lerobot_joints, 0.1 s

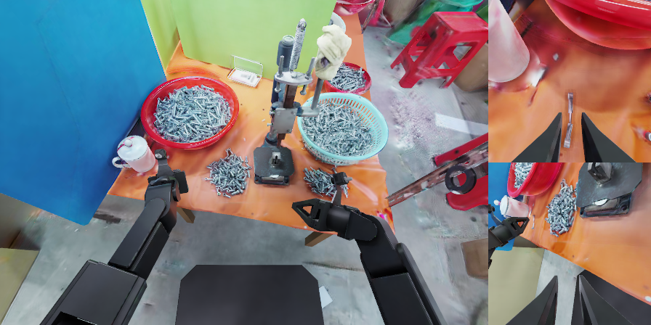R joints 18 10 3 -101 -52 10 53, 397 -118 130, 47 67 -58, 15 -70 -69, 22. L joints 0 -12 -17 78 19 26 -29, 528 253 43, 69 15 -71, 21 -98 -1, 20. Torso joints 40. Base. Camera 217 24 674, 50 0 -87, 0 -100 0
{"right_j1.pos": 17.7, "right_j2.pos": 10.2, "right_j3.pos": 2.6, "right_j4.pos": -101.3, "right_j5.pos": -52.4, "right_j6.pos": 10.2, "right_j7.pos": 53.3, "right_grip.pos": 22, "left_j1.pos": 0.4, "left_j2.pos": -12.5, "left_j3.pos": -17.4, "left_j4.pos": 78.2, "left_j5.pos": 19.2, "left_j6.pos": 25.7, "left_j7.pos": -28.9, "left_grip.pos": 20, "t1.pos": 40.0, "forward.pos": 0.0, "left.pos": 0.0, "turn_left.pos": 0.0}

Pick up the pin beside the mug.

{"right_j1.pos": 17.7, "right_j2.pos": 10.2, "right_j3.pos": 2.6, "right_j4.pos": -101.3, "right_j5.pos": -52.4, "right_j6.pos": 10.2, "right_j7.pos": 53.3, "right_grip.pos": 22, "left_j1.pos": 0.9, "left_j2.pos": -12.1, "left_j3.pos": -17.4, "left_j4.pos": 76.6, "left_j5.pos": 19.4, "left_j6.pos": 25.3, "left_j7.pos": -27.9, "left_grip.pos": 21, "t1.pos": 40.0, "forward.pos": 0.0, "left.pos": 0.0, "turn_left.pos": 0.0}
